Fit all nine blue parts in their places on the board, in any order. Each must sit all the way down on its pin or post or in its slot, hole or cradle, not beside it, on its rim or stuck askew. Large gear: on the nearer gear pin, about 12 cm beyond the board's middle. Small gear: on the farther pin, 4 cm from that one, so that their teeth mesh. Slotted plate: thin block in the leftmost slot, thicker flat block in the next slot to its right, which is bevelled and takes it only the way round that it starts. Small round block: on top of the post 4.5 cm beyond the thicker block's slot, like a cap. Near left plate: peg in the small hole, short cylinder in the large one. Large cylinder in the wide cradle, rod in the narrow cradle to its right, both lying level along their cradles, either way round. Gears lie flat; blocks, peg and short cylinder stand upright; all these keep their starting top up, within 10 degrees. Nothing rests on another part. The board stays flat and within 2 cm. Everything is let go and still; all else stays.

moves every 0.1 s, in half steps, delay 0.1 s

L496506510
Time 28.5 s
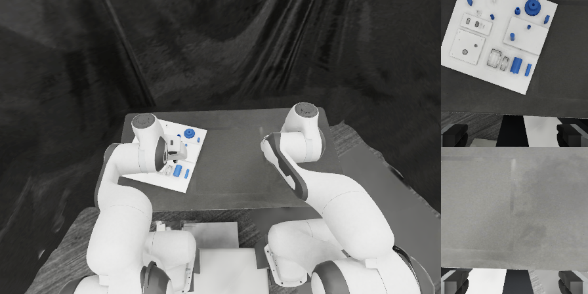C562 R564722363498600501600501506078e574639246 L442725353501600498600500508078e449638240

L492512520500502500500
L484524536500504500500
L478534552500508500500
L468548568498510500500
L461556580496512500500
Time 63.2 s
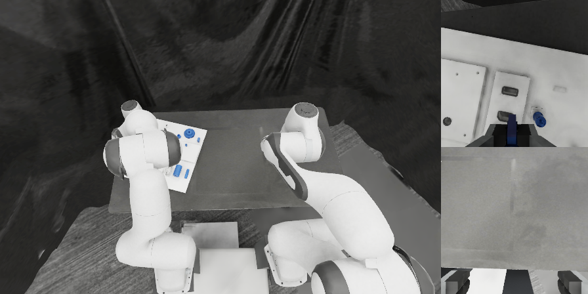C562 R564722363498600501600501506078e574639246 L397783409498600498503502600008e443658330

L472496438504482496493
L472500434504482494493
L472502434504480494493
L470504434504480496493
L476502446504484496493
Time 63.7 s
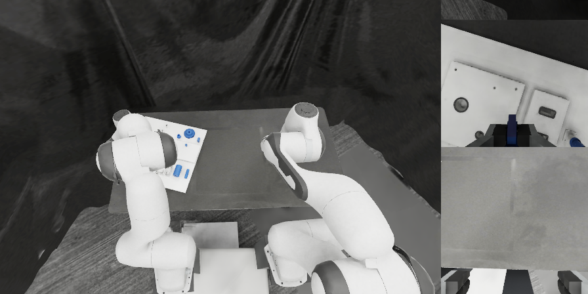C562 R564722363498600501600501506078e574639246 L391784397498600498492502600008e441655327

L484510460504486496493
L490518472504486496493
L492522478504488496493
L492524484504490496493
L494524488504492498493
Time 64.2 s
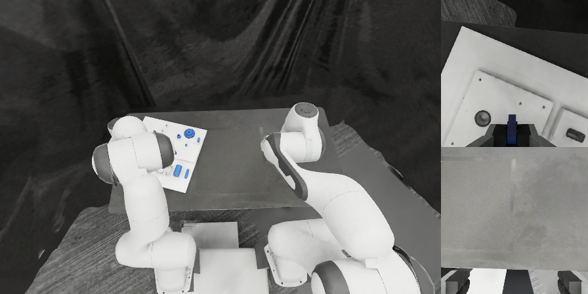C562 R564722363498600501600501506078e574639246 L388786390499600498485501599008e439654326

L494522494504494498493
L496524500502494498493
L498528504502494498493
L498530506502494498493
L498532508502494498493
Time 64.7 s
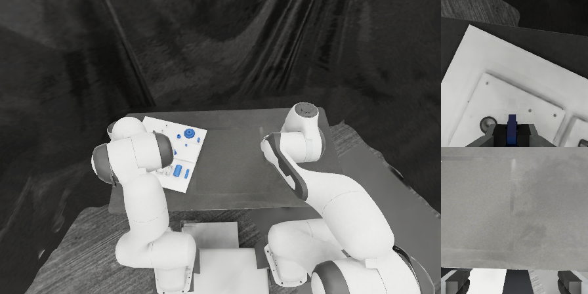C562 R564722363498600501600501506078e574639246 L387789388499600499482501598008e439655326

L498528508504494498493
L496522510504496498493
L496516512
L496512512
L498512512
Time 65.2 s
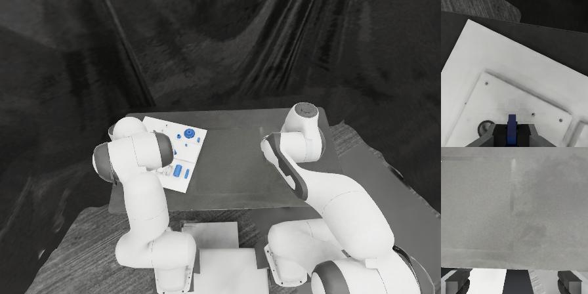C562 R564722363498600501600501506078e574639246 L387790387498600499480501598008e438656328

L498512512
L496510510
L496508510
L494506508
L496502506
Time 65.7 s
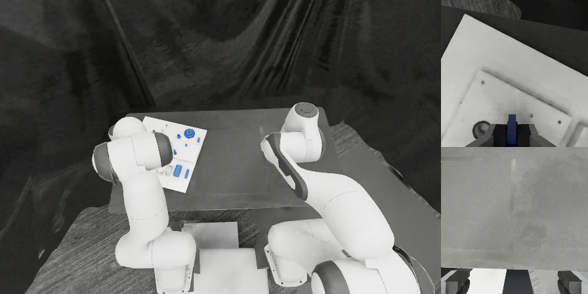C562 R564722363498600501600501506078e574639246 L387792389499600500479500598009e438657328

hold
hold
hold
hold
hold
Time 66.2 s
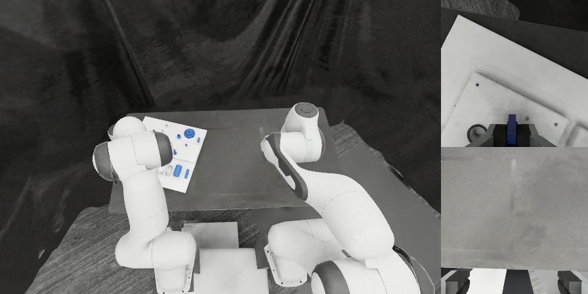C562 R564722363498600501600501506078e574639246 L387792389500600500480500598009e438657329

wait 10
L504500496
L506502494
L506502494
L506504494
L506504496
L506506496
L504506496
L504506496
L502506496
L502508496
L502508496
L502508496
L500508498
L498506500
L496504502
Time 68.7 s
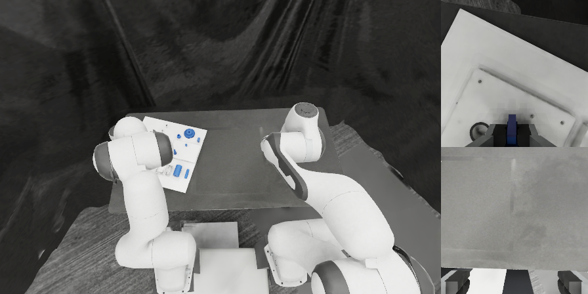C562 R564722363498600501600501506078e574639246 L388793388500600500480500598009e438657329

L496502502
L496502504
L498502504
hold
hold
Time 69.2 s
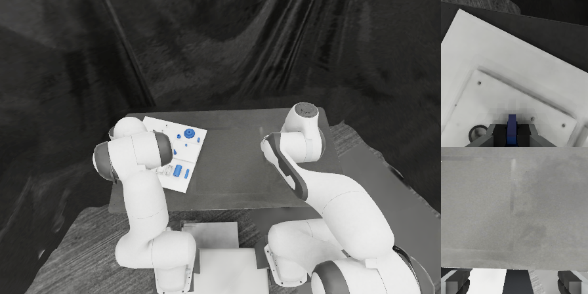C562 R564722363498600501600501506078e574639246 L388794388500600500480500598009e437658329

hold
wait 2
L500500502498498498534
L500500502498498498534
L500500502498498498529
L500500500498498498507
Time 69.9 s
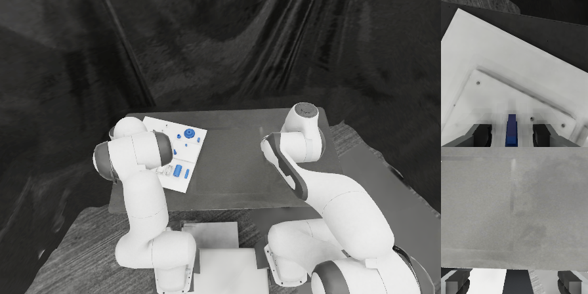C562 R564722363498600501600501506078e574639246 L388794389500600500480500598044e437658329

hold
hold
hold
hold
hold
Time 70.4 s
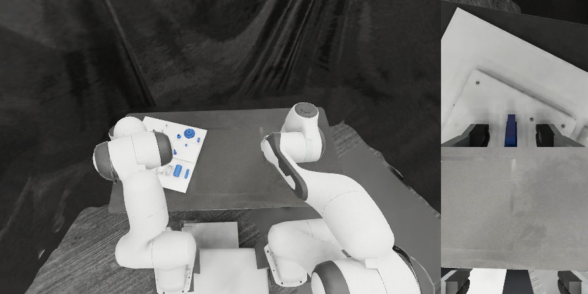C562 R564722363498600501600501506078e574639246 L388794389501600500479501598041e437658329

L498494500
L498488500
L498482500498500510500
L500478498496500520500
L502478498494502532500
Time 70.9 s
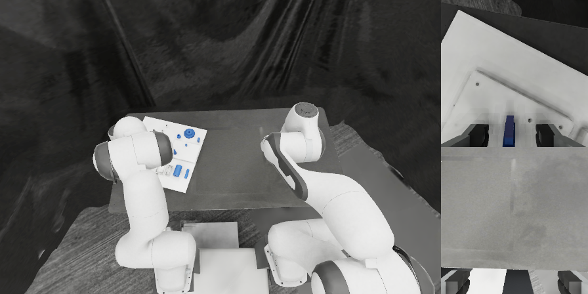C562 R564722363498600501600501506078e574639246 L387793389499600499478501598041e440658330

L508482496492502540500
L508492492492504548500
L506498490492504554500
L502502488490504556500
L498502490490504558500
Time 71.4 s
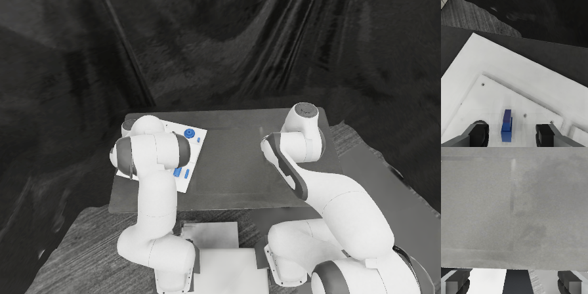C562 R564722363498600501600501506078e574639246 L388790389474596492478502597041e455661332

L496502492490504560500
L492500492492504562500
L490500492492506560500
L490498492492506560500
L488498492490506558500
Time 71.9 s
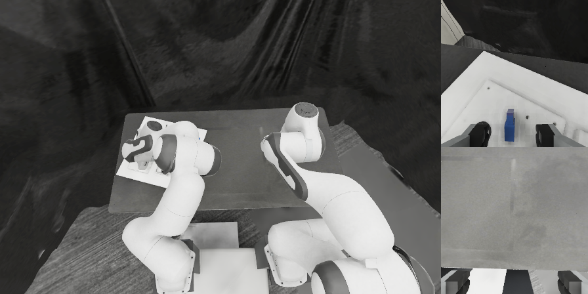C562 R564722363498600501600501506078e574639246 L389790389445583487478501597041e478674334

L486496492490504556500
L486496494490504552500
L486494498490504548500
L486494500492504540500
L488494500494504534500
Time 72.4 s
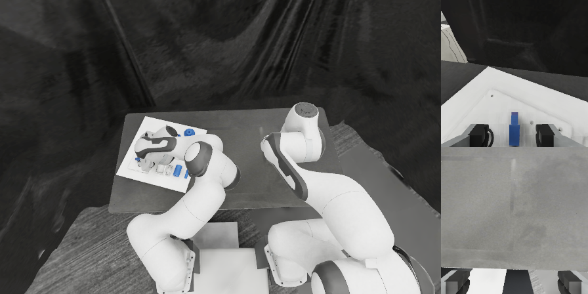C562 R564722363498600501600501506078e574639246 L389791388425564483478501598041e494690332

L488492500496502524500
L490490498496502516500
L490490498498502510500
L492488498498502508500
L496488496498502506500
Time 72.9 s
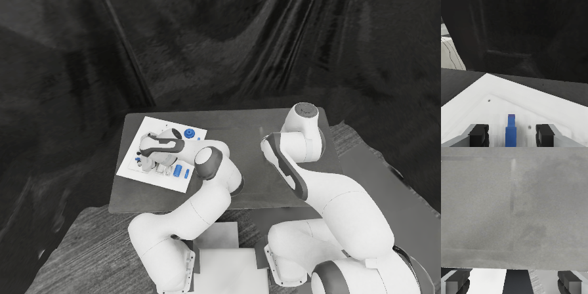C562 R564722363498600501600501506078e574639246 L388791389420558483479500598041e499698331

L498492496
L502496494
L502498494
L500500494
L500500494
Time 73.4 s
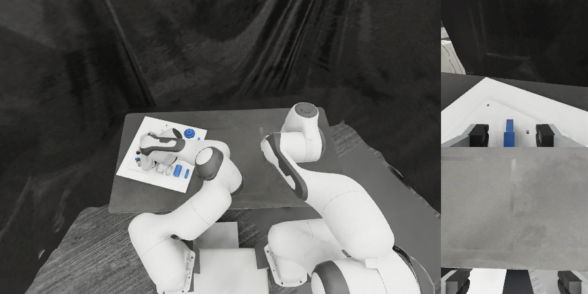C562 R564722363498600501600501506078e574639246 L387790389419556483480500598041e499698331

L500500494
hold
hold
hold
hold
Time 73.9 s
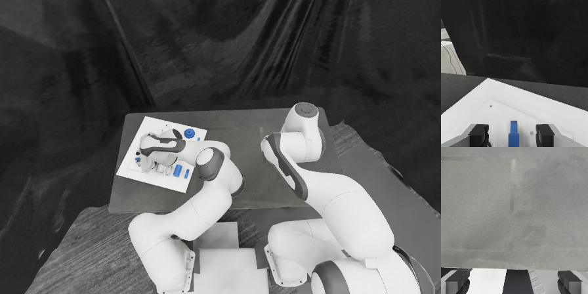C562 R564722363498600501600501506078e574639246 L387790388419556483480501598041e500698331

hold
L500504502502500500490
L500506502502500500490
L498508502
L498512502500500500505
L498514502
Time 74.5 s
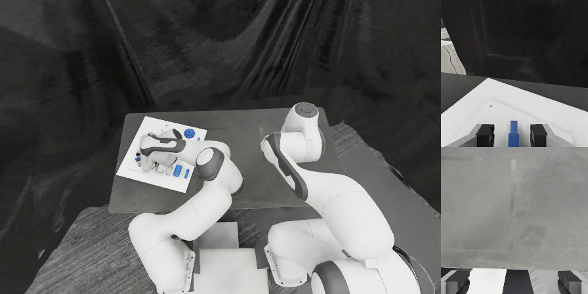C562 R564722363498600501600501506078e574639246 L387790388419556483479500598031e500698331

L498516502
L498516502
L500518504
L500518504
L500518504
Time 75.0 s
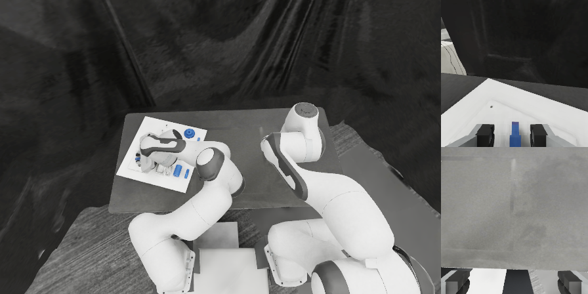C562 R564722363498600501600501506078e574639246 L387791388418555482479500598031e500699331

L500516506
L500516506
L500516506
L500516506
L500514508
L498510508
L496506506
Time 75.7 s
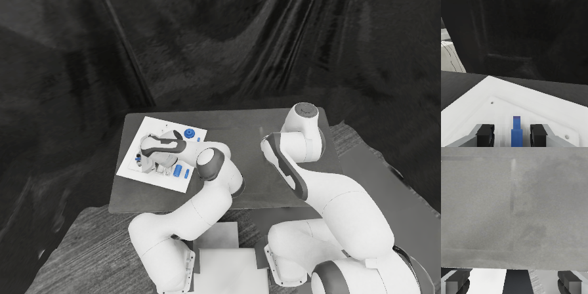C562 R564722363498600501600501506078e574639246 L387792388418555483480501598031e500700331

L496504504
hold
hold
hold
hold
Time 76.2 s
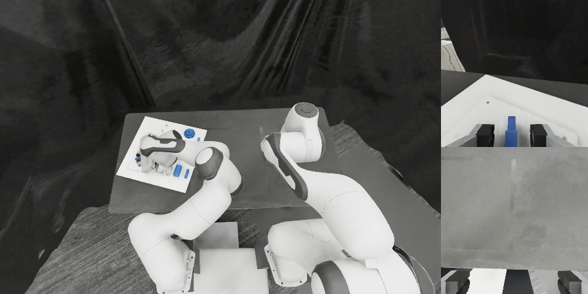C562 R564722363498600501600501506078e574639246 L387793388419555483479500598031e499700332

hold
L502498498500500498470
L502498498500500498470
L502498498500500498487
L502498498500500498493
L502498498500500498493
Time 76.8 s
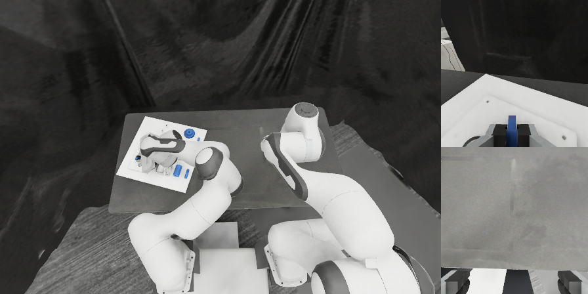C562 R564722363498600501600501506078e574639246 L387793388419556483479500598008e499700332

L502498498500500498493
hold
hold
hold
hold
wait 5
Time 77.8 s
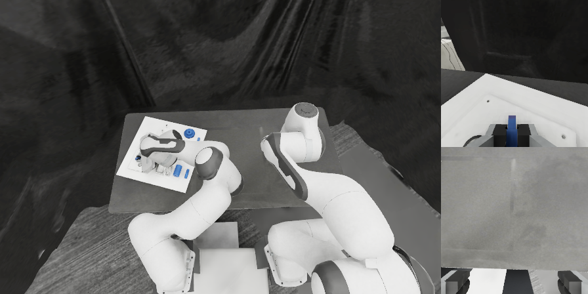C562 R564722363498600501600501506078e574639246 L387793388419556483479500598008e499699332

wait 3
L500494500
L500486500
L500478500500502498493
L498472502502504494493
L498468502504506482493
L498470500504506474492
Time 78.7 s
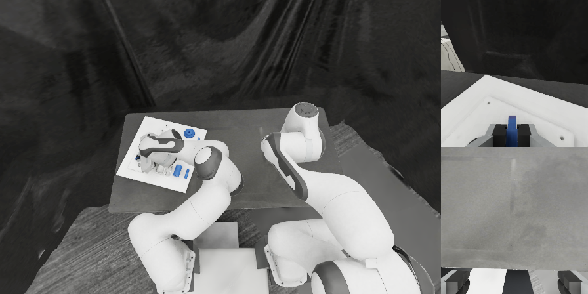C562 R564722363498600501600501506078e574639246 L387790389421560486482500598008e496693332

L498474498506508462492
L498478498506508454492
L500486498508508448492
L504492500508508444492
L506496502508510442492
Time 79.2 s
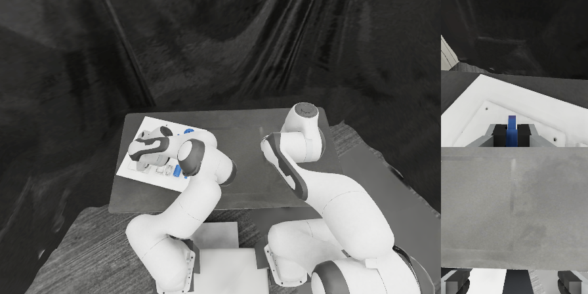C562 R564722363498600501600501506078e574639246 L386788388435575491488501599008e484679333

L508496504506510442492
L510494504506510442492
L510490504506512444492
L508488506506512444492
L506488506506512446492
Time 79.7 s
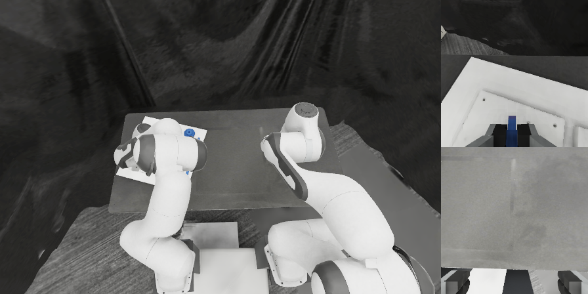C562 R564722363498600501600501506078e574639246 L386789389464593497495501600008e458661331

L504490504502512448492
L504490504500512448493
L502492506498512448493
L502494508496512448493
L500498510494512448493
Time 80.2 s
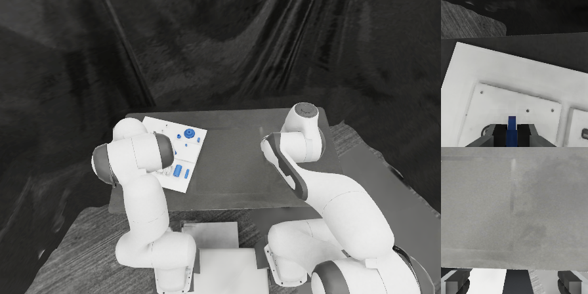C562 R564722363498600501600501506078e574639246 L387787388495600501503499600008e437653325

L500500510494512448493
L500502512494512448493
L500504512494512448493
L498506512492512448493
L496512512492512448493
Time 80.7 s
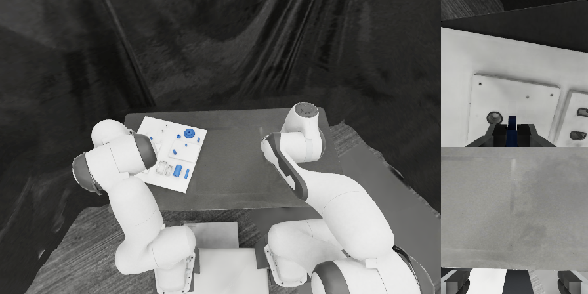C562 R564722363498600501600501506078e574639246 L388785388530595497512499599008e425654322

L494518512490512448493
L492524514490512448493
L490528514488512448493
L490530514486512448493
L490530514486512448493
